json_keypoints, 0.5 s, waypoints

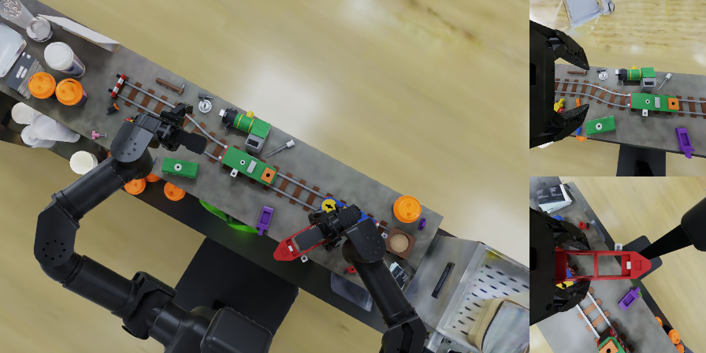R 408 -87 109, -26 1 -97, 50 86 -12, 68. L 473 440 188, 25 -1 -97, -96 -14 -25, 82. Camera 389 102 1438, 6 4 -100, 52 -85 0
{"right": {"points": [438.1, -88.0, 224.6, 385.5, -124.5, 114.0, 429.5, -49.0, 103.2]}, "left": {"points": [442.8, 440.7, 304.1, 424.1, 432.3, 175.3, 522.1, 446.9, 200.7]}}

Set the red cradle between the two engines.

{"right": {"points": [450.7, -73.7, 215.8, 413.7, -108.8, 104.7, 422.9, -63.1, 97.2]}, "left": {"points": [442.8, 440.5, 304.4, 424.4, 432.3, 175.6, 521.9, 446.8, 201.0]}}
